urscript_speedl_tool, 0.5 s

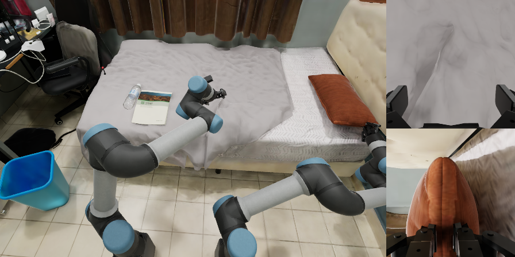R 950 892 783, 19 10 98, -1 100 -10, 13. L 124 809 888, 38 78 50, 88 -46 6, 85. Camera 1475, 0 76 65, 100 0 0

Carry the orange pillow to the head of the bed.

speedl(in_tool([0.000, 0.018, 0.002, 0.00, 0.00, 0.00]), a=5) # right
rq_move(255) # right
speedl(in_tool([0.021, -0.052, -0.020, 0.13, 0.04, 0.09]), a=5) # left
rq_move(0) # left
